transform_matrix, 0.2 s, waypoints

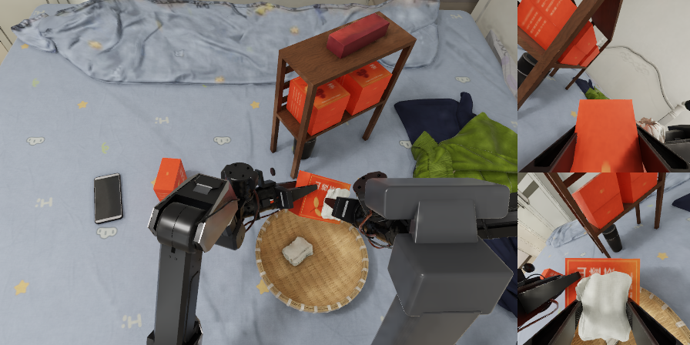R 324 -10 226, 63 32 -71, -2 -90 -43, 42. L 382 52 207, 35 -93 -13, -63 -33 70, 49. Camera 0 194 876, 53 -4 -85, -4 -100 2
right matrix: 0.776 -0.022 0.631 0.324 -0.287 -0.902 0.321 -0.010 0.562 -0.430 -0.706 0.226; gripper: 0.042
left matrix: 0.697 -0.628 0.346 0.382 0.163 -0.331 -0.929 0.052 0.698 0.705 -0.129 0.207; gripper: 0.049

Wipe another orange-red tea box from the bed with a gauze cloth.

right matrix: 0.775 -0.021 0.631 0.320 -0.287 -0.902 0.322 -0.005 0.563 -0.431 -0.706 0.215; gripper: 0.000
left matrix: 0.692 -0.633 0.347 0.382 0.165 -0.330 -0.930 0.052 0.703 0.700 -0.124 0.208; gripper: 0.006
